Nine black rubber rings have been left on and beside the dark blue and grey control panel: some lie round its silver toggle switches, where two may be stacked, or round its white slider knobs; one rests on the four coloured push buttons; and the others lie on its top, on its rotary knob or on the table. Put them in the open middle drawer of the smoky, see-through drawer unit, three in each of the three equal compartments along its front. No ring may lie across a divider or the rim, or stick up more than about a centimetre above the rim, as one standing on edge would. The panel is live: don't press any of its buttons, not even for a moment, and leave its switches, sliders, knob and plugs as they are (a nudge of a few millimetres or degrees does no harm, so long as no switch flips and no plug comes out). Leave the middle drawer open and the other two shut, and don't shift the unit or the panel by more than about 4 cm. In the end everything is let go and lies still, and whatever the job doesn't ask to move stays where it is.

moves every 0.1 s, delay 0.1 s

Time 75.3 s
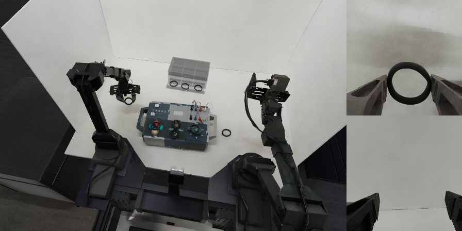C556 R589653399510504599599503490068 L445726426500600506600500500043

L529492513
L536491516498501500490
L526496510498502500490
L526497510
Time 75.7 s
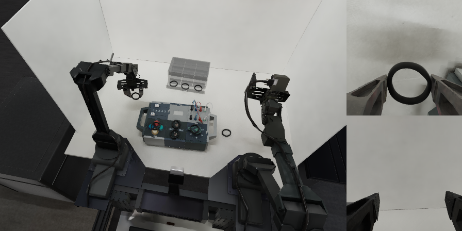C556 R589653399510504599599503490068 L455721431500600506600500500043

L529496512
L536495515497500500490
L527498509497501500490
L527499509497501500490
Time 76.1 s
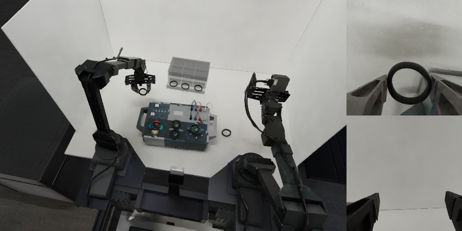C556 R589653399510504599599503490068 L465718435501600506600499499043

L531498512497500500490
L538497515
L529500509497501501490
L529500509497500501490
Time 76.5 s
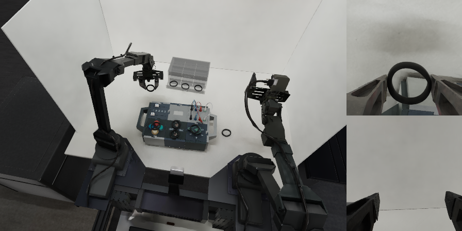C556 R589653399510504599599503490068 L475715439501600505600499499043

L532499512497499501490
L538498514
L529500509
L529500509
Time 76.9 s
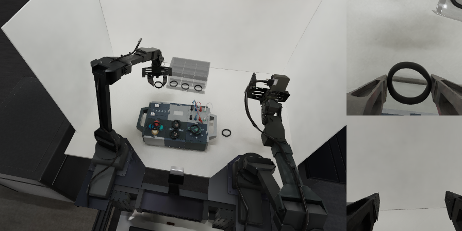C556 R589653399510504599599503490068 L485714443501600503600499500043

L532500512497500501490
L538500514
L530502508
L531501508
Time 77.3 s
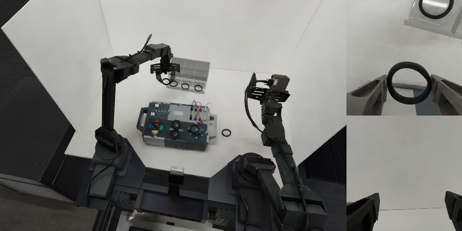C556 R589653399510504599599503490068 L496712448501600502600499499043

L534501512
L539501515
L529501509
L528503508
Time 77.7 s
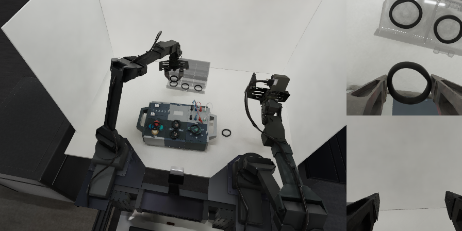C556 R589653399510504599599503490068 L506711452501600501600499499043

L527505510498500501490
L526506510
L524505507
L520504505
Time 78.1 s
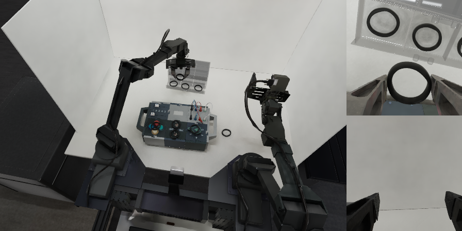C556 R589653399510504599599503490068 L514712456500600500600500499043

L515507503
L512508503
L510509502
L509509501
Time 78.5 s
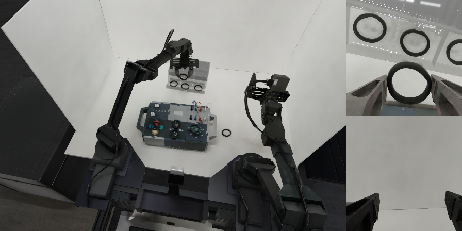C556 R589653399510504599599503490068 L518714458500600500600500499043

L510508500
L510508500
L509508501
L506506500
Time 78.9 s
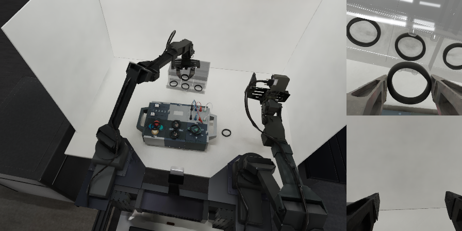C556 R589653399510504599599503490068 L520716459500600500600500499043

L506503499
L504502498
L504503498
L504503498
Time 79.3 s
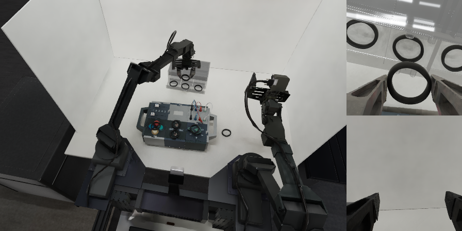C556 R589653399510504599599503490068 L521717459500600500600500499043

L504502498
L504502497
L504502498
L504502498
L504502497
L504502498
L504502498
L503503498
L504502498
L504502497
L504502497
L504502497
L504502497
L503502498
L503503498
L502502499
L500502500
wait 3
L501512502
L501522503
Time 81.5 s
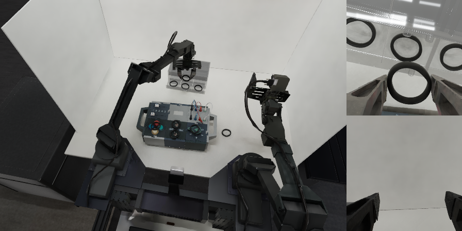C556 R589653399510504599599503490068 L522717458500600500600500499043

L501526502
L500517501
L499516500
L498516499
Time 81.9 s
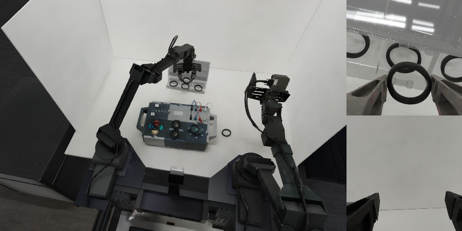C556 R589653399510504599599503490068 L523723460500600501600500499043

L498516499
L498515499
L498513499
L497510499
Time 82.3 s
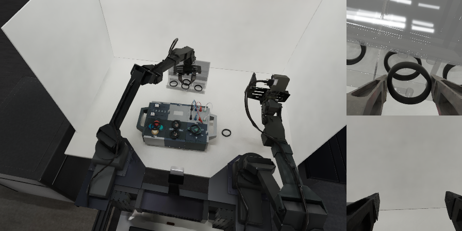C556 R589653399510504599599503490068 L523727460500600501600500499043

L498510498
L498511499
L498512499
L497508498
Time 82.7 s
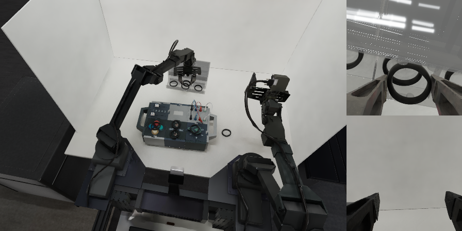C556 R589653399510504599599503490068 L523730460500600501600500499043

L498505499
L498504499
L497504498
L497503499
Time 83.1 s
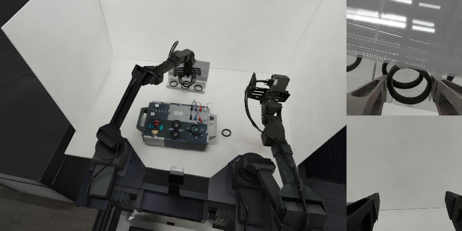C556 R589653399510504599599503490068 L523731460500600500600500499043

L498502499
L498502499
L498502499
L497502498
L498502499
L498502499
L498502499
L498502499
L498501499
L498502499
L498501499
L498502499
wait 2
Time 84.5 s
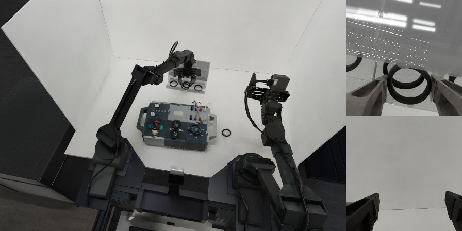C556 R589653399510504599599503490068 L523732460500600500600500499043

hold
L499500500500500500514
L499500501500500500508
L499498501500500499505
hold
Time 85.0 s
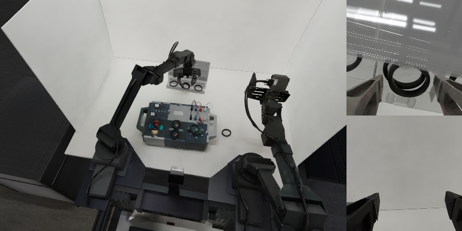C556 R589653399510504599599503490068 L523732460500600500600500499051

L499499501
L498498502
L499498501
L501485505502500499500
L503472508504500498500
L503468508504500498500
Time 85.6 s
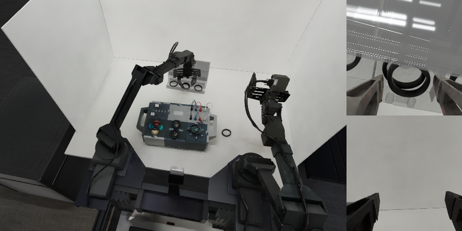C556 R589653399510504599599503490068 L523732459500600499600500499051

L503465508504500497500
L499467501504500497500
L496468493503501498500
L490471482503503498500
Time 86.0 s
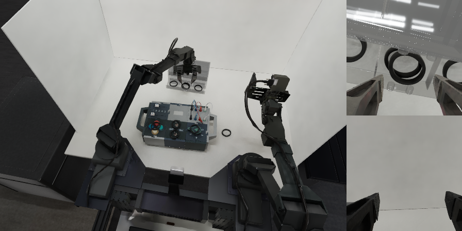C556 R589653399510504599599503490068 L522725459501600501600499499051

L486476473503506498500
L489480477503506497500
L489483474504509497500
L487486468504512497500
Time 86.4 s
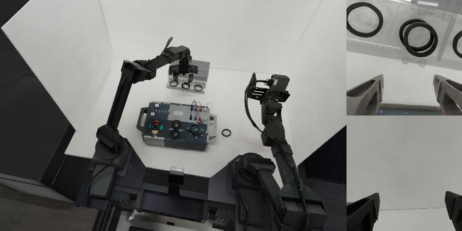C556 R589653399510504599599503490068 L517719452503600502600498494051

L488486467504514497500
L487486466505515497510
L486488464504515497510
L487490467504513497506
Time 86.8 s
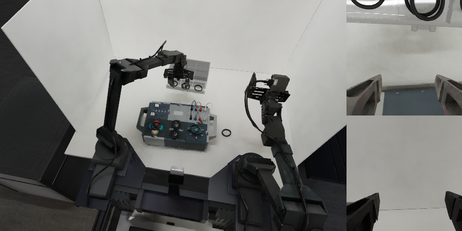C556 R589653399510504599599503490068 L512716440506600506597495478057

L486492467504514497500
L485494465504515497500
L486494466504514498500
L486497465504514498500
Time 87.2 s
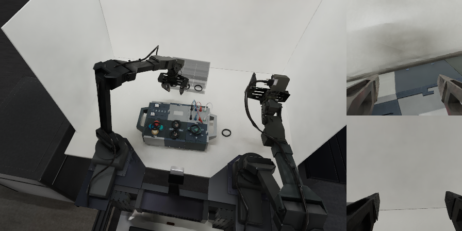C556 R589653399510504599599503490068 L506713428511599509592494461060

L484499462503515499500
L484500464503514499500
L483501463503514499500
L482502463503514499500
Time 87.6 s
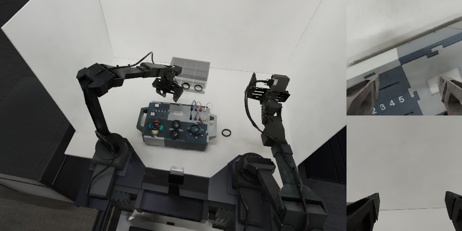C556 R589653399510504599599503490068 L500711415514598512584494446060

L484502464503514499500
L483503463503514499500
L483504462503514500500
L483504463503513500500
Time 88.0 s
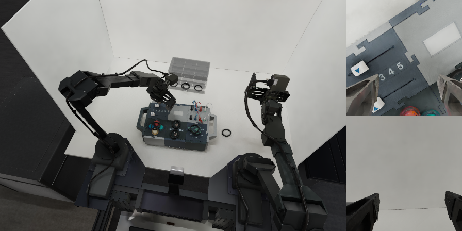C556 R589653399510504599599503490068 L494710402518597514574496433060

L484504465503512500500
L486504470502509500500
L487504474501507501500
L489505479500505501500
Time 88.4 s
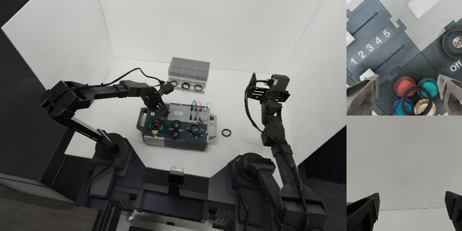C556 R589653399510504599599503490068 L488710391521596516565498424060

L493505485500504502500
L493506487499503502500
L495506488499502502500
L494507489
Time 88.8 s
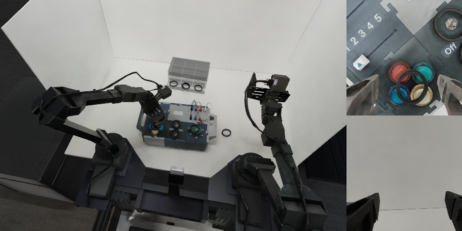C556 R589653399510504599599503490068 L486710386522596517562500421060

L495507489
L495507490
L495507490498501502500
L495507491
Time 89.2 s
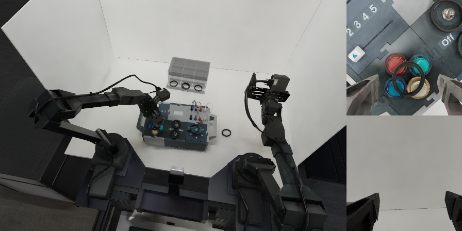C556 R589653399510504599599503490068 L484710383522596517561500421060

L497506493
L498506495
L499505497
L499505497
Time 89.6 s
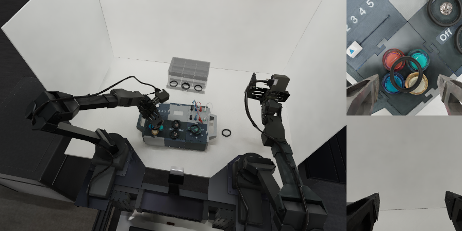C556 R589653399510504599599503490068 L483710381523596517561500421060

L499506498
L499506498
L499506498
L499506498
L499506498
L499506498
L499506498
L499505498
L500502499
hold
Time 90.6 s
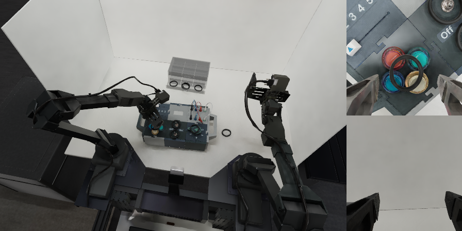C556 R589653399510504599599503490068 L483711381521596516561500421060

hold
L500508499
L498515498
L498516499
L499510500
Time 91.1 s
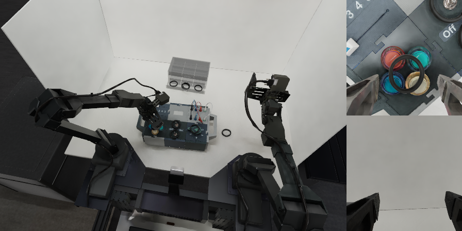C556 R589653399510504599599503490068 L483714381521596516561499421060

L500508500
L500509500
L500509500
L500509500
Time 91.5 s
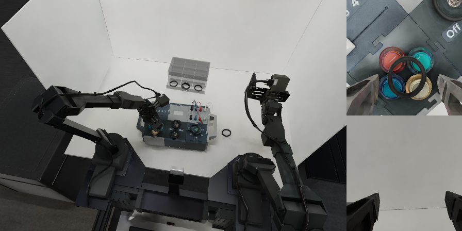C556 R589653399510504599599503490068 L483717381521596516561499421060

L500506500
L499506500
L499507500
L499505500
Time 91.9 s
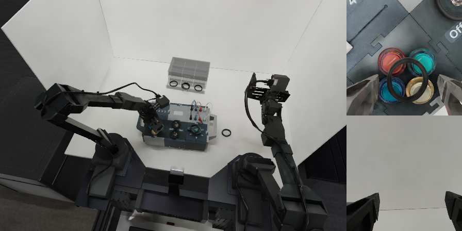C556 R589653399510504599599503490068 L483720381521596516561499421060

L500503500
hold
hold
hold
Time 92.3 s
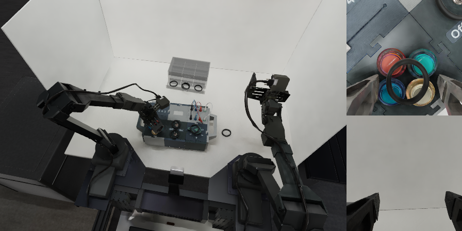C556 R589653399510504599599503490068 L483721381521597515561499421060

hold
L499500501500501500464
L499500500500501500464
L499500500500500500477
L500500501500500500482
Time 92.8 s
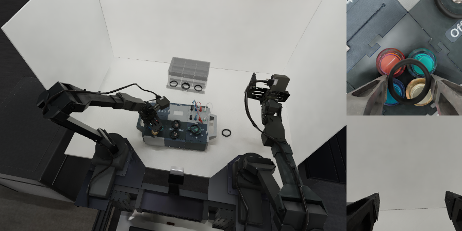C556 R589653399510504599599503490068 L483721380521597515560499420043

L499500500500500500483
L500499501500499500483
L503494504502499498490
L508489508504500496490
L508479507503500496490
L506472506502500497490
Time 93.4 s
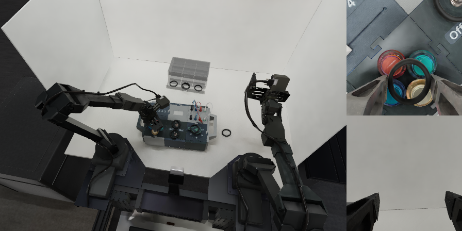C556 R589653399510504599599503490068 L483719381523596517560500420043

L507467512502499497490
L508467519
L510473530
L512479539501498498490
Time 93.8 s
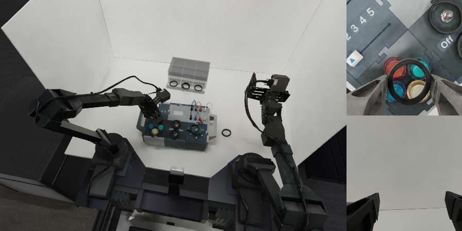C556 R589653399510504599599503490068 L486710385525595518560500420043

L511485538501497498490
L512487540501496498490
L514489542502497498490
L513490543502497498490
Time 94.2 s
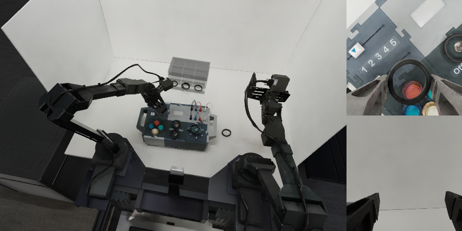C556 R589653399510504599599503490068 L489706397525595519562499421043

L512491544502497498490
L513492545502497498490
L513493544502497497490
L511494544502497498490
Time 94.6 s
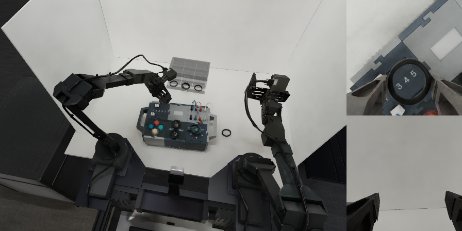C556 R589653399510504599599503490068 L493706410525595520564499423043

L511496546502497498490
L510496545502497499490
L510496545502497498490
L510497545502497499490
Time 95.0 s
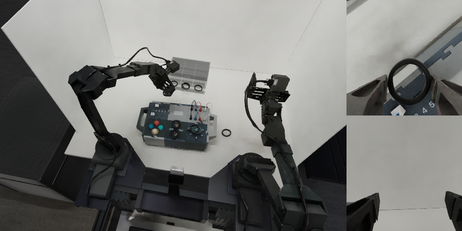C556 R589653399510504599599503490068 L497707424525595521566499425043

L509497545502497499490
L509497545501497499490
L509497547502497498490
L509496545502497498490
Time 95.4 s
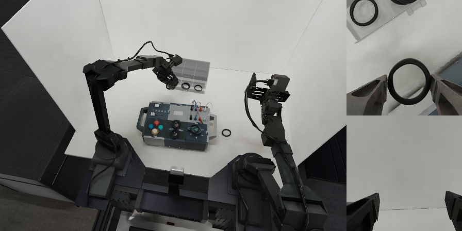C556 R589653399510504599599503490068 L500710438524595520568499427043

L509495541503498498490
L508493537503499498490
L507492532503499498490
L504491529503498498490
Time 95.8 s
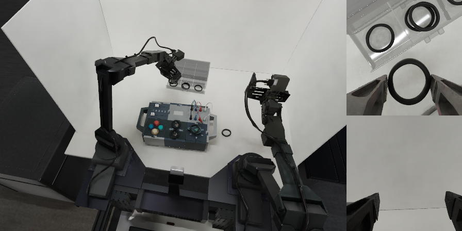C556 R589653399510504599599503490068 L504713450524595521569498428043

L503489522503499499490
L502489519503499499490
L502489517503499498490
L502488517503499498490
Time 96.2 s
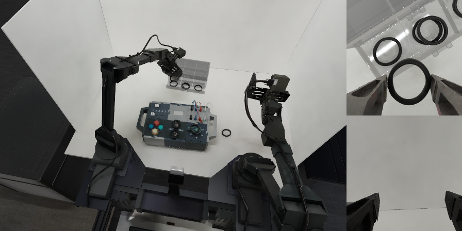C556 R589653399510504599599503490068 L505714455524595521569499428043

L501488517503499498490
L501489516503499498490
L501489515503499498490
L501487515503499498490
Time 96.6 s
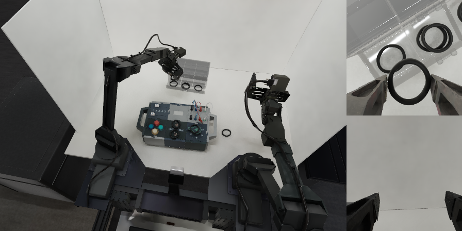C556 R589653399510504599599503490068 L506715458524595521570498428043

L501486512503500498490
L500486509503500498490
L499485509503499498490
L499485508503499498490
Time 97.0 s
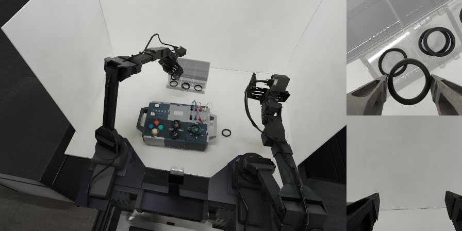C556 R589653399510504599599503490068 L506716459524595521570498428043

L499485508503499499490
L499485508503499499490
L500484508504499498490
L500485507503499498490
L500485507503499498490
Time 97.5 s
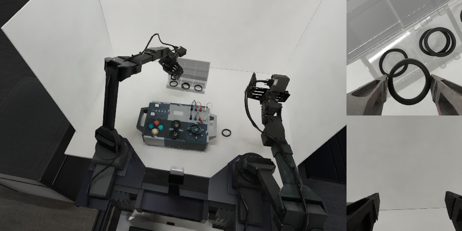C556 R589653399510504599599503490068 L506716460523595521570499428043

L500485507503499498490
L500485507503499498490
L500485507503499498490
L500485507503499498490
L499485507503499498490
L500485507503499498490
L499485507503499498490
L500485507503499498490
L499485507503499498490
L499485507503499498490
L500485507503499498490
L499485507503499498490
L499485507503499498490
L499485507503499498490
L499485507503499498490
L499485507503499498490
L500485506503499498490
L501487505
L500490504
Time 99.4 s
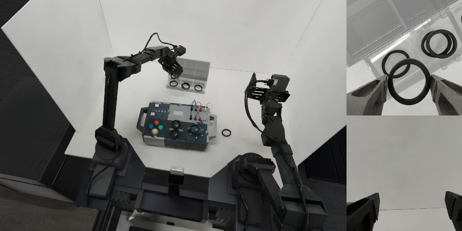C556 R589653399510504599599503490068 L506715461524595522570499429043

L501492502
L501492502
L500492502
L498504504
L497513505
L495520504
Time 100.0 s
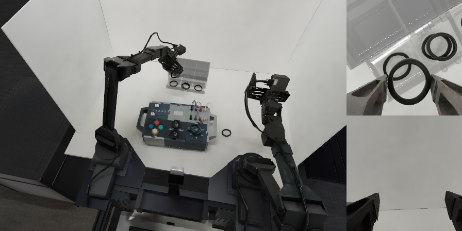C556 R589653399510504599599503490068 L506714462525594524570499429043

L495520500
L496519499
L498518499
L498519498
